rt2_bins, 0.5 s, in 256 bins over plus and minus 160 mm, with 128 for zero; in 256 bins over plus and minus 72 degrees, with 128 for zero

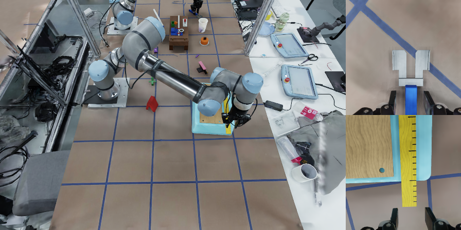R 732 -715 168, -1 -12 -99, 100 -8 0, 39. L 657 533 19, 0 0 -100, -75 -66 0, 39. Camera 434 -1117 997, 0 49 -87, 100 -1 -1

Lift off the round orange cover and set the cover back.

0 128 128 128 128 128 128 142 128 128 128 128 129 128 255
